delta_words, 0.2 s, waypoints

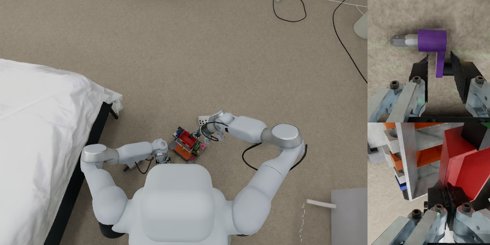R 35 1306 382, -62 78 -4, -55 -48 -68, 3. L -122 1477 227, 5 98 -19, 98 -1 20, 26. Camera 1495, 0 94 34, 100 0 0

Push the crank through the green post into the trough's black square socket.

R right 0 tipaway 0 close 3 L tipaway 0 close 26
